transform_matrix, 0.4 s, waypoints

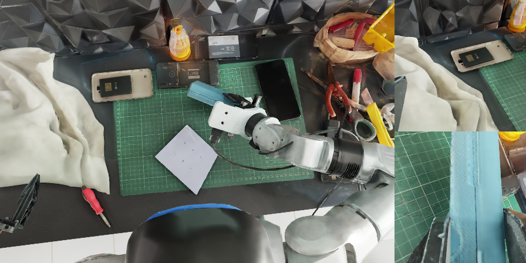R 290 -77 69, 66 43 -62, 75 -42 52, 27. L 164 286 226, 89 -34 -29, -35 -94 2, 82. Camera 95 3 685, 22 -3 -98, -11 -99 0
right matrix: 0.038 0.747 0.663 0.290 0.802 -0.418 0.426 -0.077 0.596 0.516 -0.616 0.069; gripper: 0.027
left matrix: 0.276 -0.353 0.894 0.164 -0.084 -0.935 -0.344 0.286 0.957 0.020 -0.288 0.226; gripper: 0.082

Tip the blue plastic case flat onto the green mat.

right matrix: -0.294 0.691 0.661 0.293 0.815 -0.180 0.551 -0.074 0.499 0.701 -0.510 0.060; gripper: 0.000
left matrix: 0.276 -0.353 0.894 0.164 -0.084 -0.935 -0.343 0.286 0.957 0.020 -0.288 0.226
